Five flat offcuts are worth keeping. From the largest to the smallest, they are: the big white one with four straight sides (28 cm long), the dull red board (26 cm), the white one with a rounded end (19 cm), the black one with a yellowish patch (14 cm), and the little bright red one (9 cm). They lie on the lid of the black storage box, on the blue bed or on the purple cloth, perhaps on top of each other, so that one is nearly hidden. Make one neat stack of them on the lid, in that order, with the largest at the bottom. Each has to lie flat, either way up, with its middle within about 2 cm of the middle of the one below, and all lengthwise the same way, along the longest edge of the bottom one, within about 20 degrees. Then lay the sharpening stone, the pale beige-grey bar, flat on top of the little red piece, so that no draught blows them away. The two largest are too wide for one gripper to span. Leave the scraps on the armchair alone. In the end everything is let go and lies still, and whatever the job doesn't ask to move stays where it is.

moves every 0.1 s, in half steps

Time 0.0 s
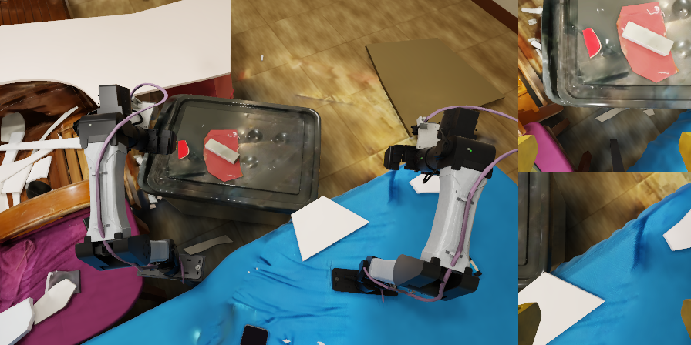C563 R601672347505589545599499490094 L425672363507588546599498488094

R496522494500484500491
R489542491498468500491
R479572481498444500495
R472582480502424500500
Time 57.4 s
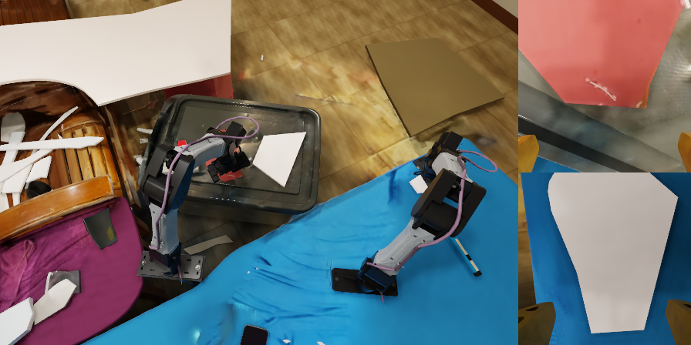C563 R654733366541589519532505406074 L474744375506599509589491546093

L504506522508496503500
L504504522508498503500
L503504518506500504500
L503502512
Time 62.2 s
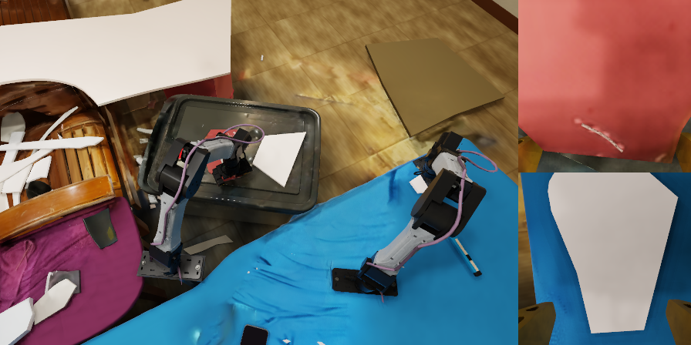C563 R654733366541589519532505406074 L474758377498600504589500546088

hold
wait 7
R504520496498502500519 L500482498504500498490
R506540494496502502519 L500462498508500495490
R505554492494502504511 L500430498510500493490
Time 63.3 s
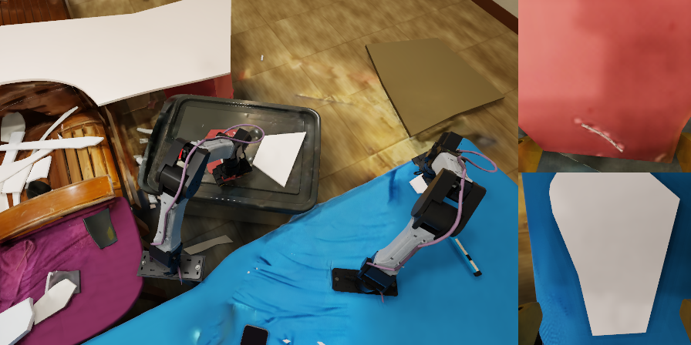C563 R654734366541589519532505406093 L474758376498600503589500546088

R501568490488500507500 L500398500512500493490
R499564490488500507500 L525370506514508493490
R499554492490500507500 L551354514516516493490
R502538496492500505500 L588376518516526493490
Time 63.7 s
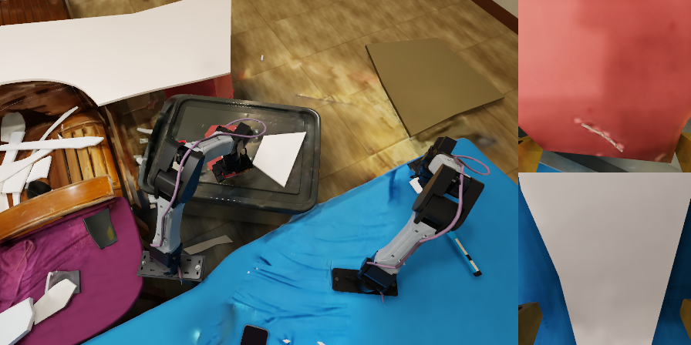C563 R654743365538592514532501405093 L478746376499600504590499543088

R502530498 L605406510512532493490
R504520500 L606440500508534495490
R504512500 L600470499504532500490
R506508502 L590484498502532500490
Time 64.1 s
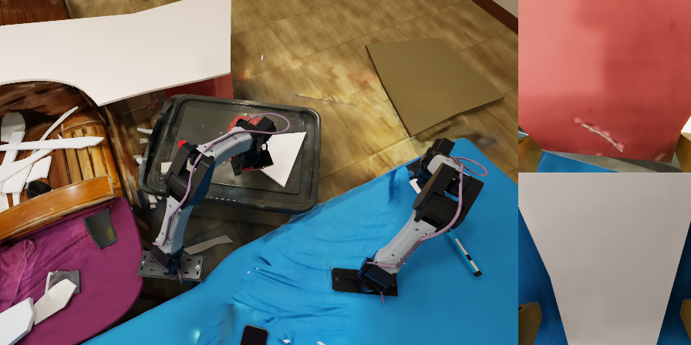C563 R653745365537592513532500405093 L496739376501600506596497527088

R504506500 L588480502504530500490
R504508500 L585474504506528498490
R504508500 L585476508508528495490
R504506500 L573490505506526496490
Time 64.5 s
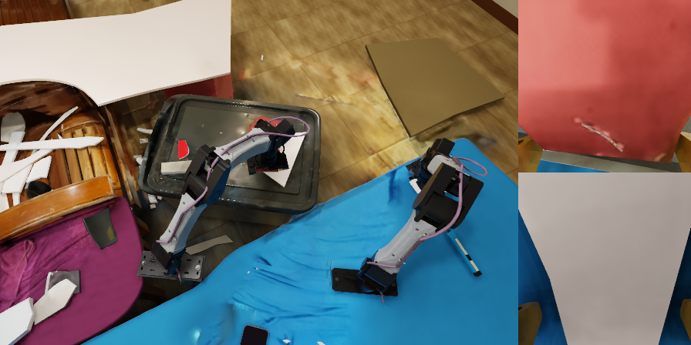C563 R654745365537592512532500405093 L509741376502600505599498514088

R504504500 L562502504506526496490
L544514505506524498490
R502498502 L535518508508522495490
R502498502 L527516512508518493490
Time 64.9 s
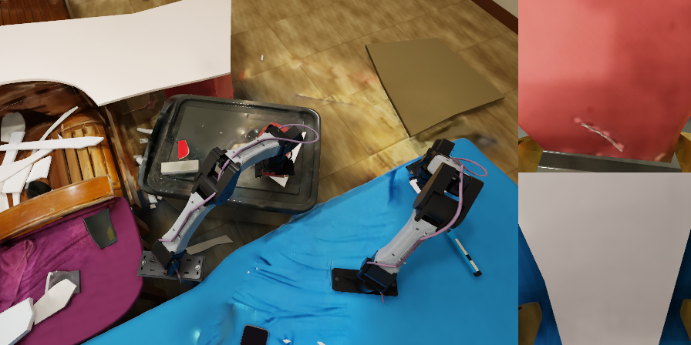C563 R654746364537592512532500405093 L514748374500600502600500504087

L525514518510512493490
L521514519508508493490
L519514517506506496490
L519506517508506495490
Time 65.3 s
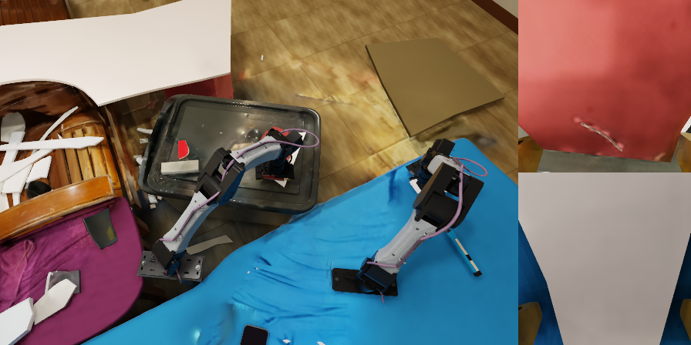C563 R654746365537592512532500405093 L514754374498600500600502501087

L521498519508504493490
L519490517508504493490
L517492515508504493490
L515492513508504495490
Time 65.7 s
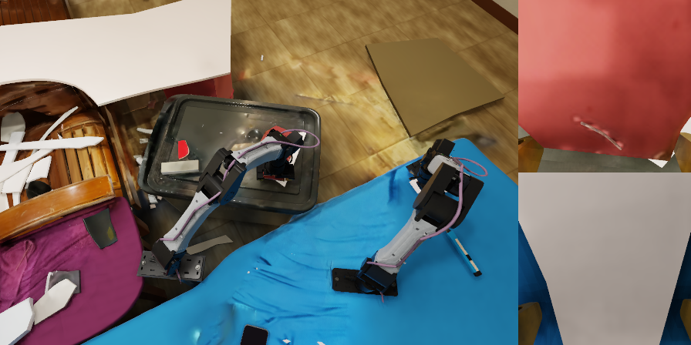C563 R654746365537592512532500405093 L515755374498600500600502501087

L515490513508504495490
L515490513508504495490
L515490513508504495490
L515490513508504495490
L513490513508504495490
L513490511508504495490
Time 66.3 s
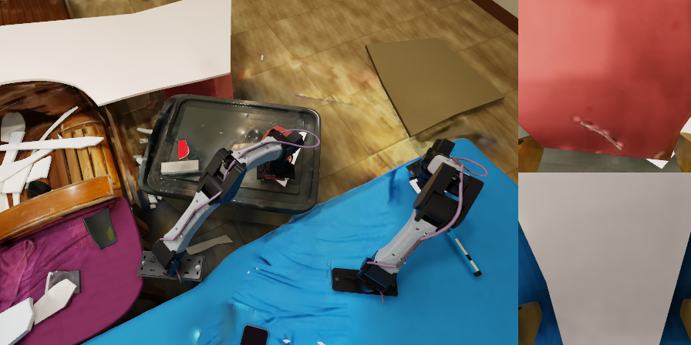C563 R654746365537592512532500405093 L516755375499600500600501500086

L511490511508502495490
L509490509506502496490
L505490508
L500492506
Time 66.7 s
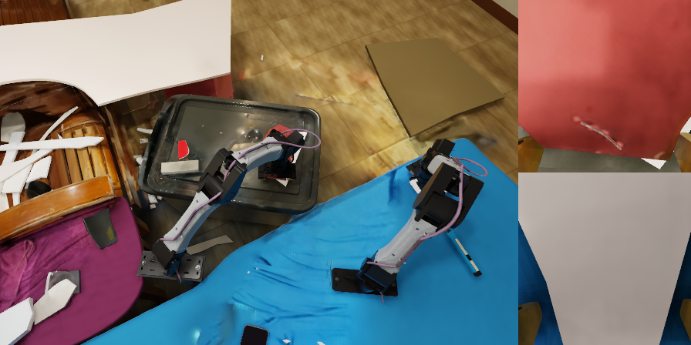C563 R654746365537592512532500405093 L517755375500600502600500498086

L500492504
L500492504
L498492502
L498492502
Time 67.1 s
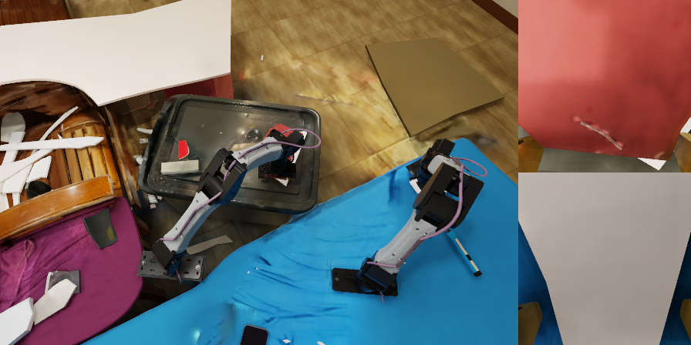C563 R654746365537592512532500405093 L517755376501600503600499498086

L498492500
L498492498
L498492498
L498492498
L498492498
L498492498
L498494498
L498494498
L498494500
L500494500
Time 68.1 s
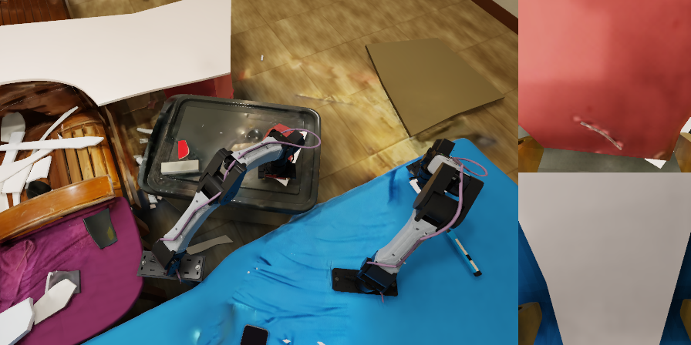C563 R654746365537592512532500405093 L517755376501600503600500498086

L500496502
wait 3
L506498498
L512498495
L512500495
L514502495
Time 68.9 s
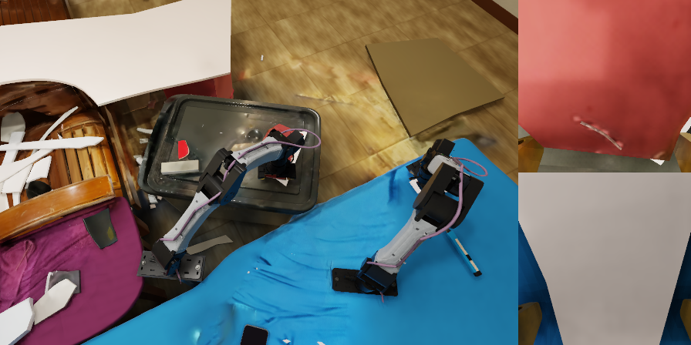C563 R654746365537592512532500405093 L517755375500600502600500498086

L514502497
L514502499
L512502501
L510502501
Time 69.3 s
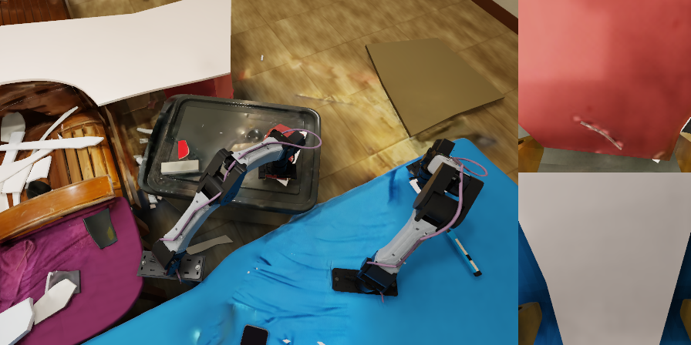C563 R654746365537592512532500405093 L517754375500600503600500498086

L510504501
L510504499
L508504499
L506508500
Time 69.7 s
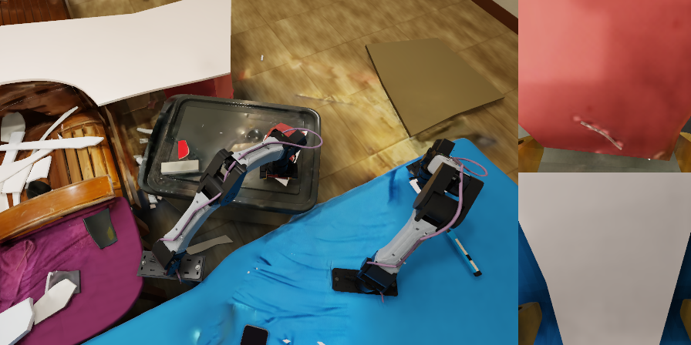C563 R654746365537592512532500405093 L518753375501600504600499498086

L500510498
L498510500
L496512498
L498512498
L498512498
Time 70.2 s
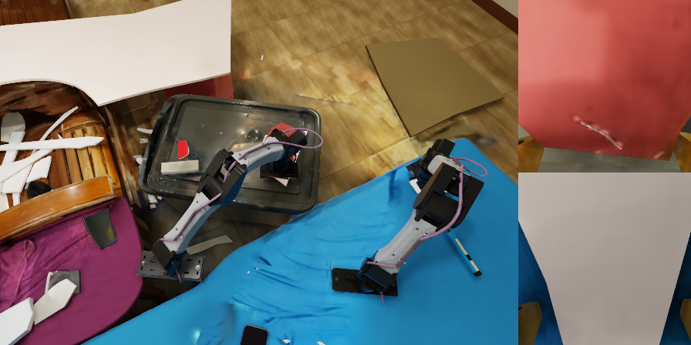C563 R654746365537592512532500405093 L519753375502600504600498498086

R500500500500500500460 L498512498498500502514
R500500500500500500460 L498510498498500502509
R500500500500500500460 L498508500498500502508
R500500500500500500460
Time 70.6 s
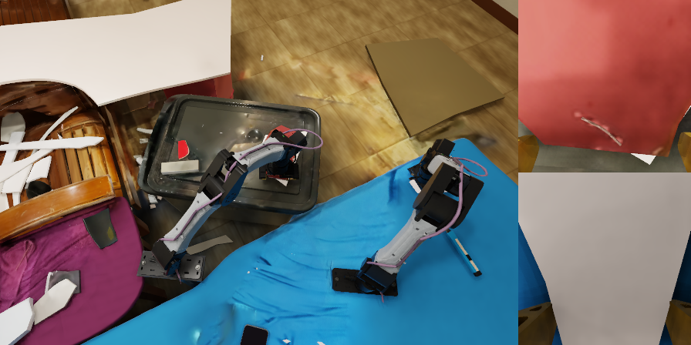C563 R654746365537592512532500405071 L519755375501600503600499498093

R500500500500500500460
R500500500500500500460
R500480500504500498490 L498480498502500498500
R500460500508500495490 L498460498506500496500
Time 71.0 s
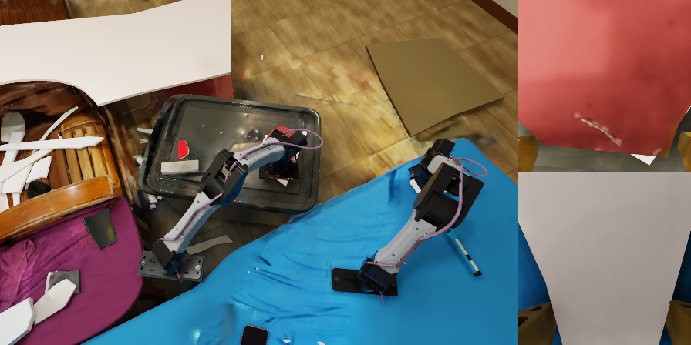C563 R654746365537592512532500405071 L519755375501600503600499498093

R484434503510498493490 L496428498506500494500
R470410506512496493490 L494396498507500491500
R419414518510490493490 L461380489511494491500
R370436527506482498490 L424380477514490493500
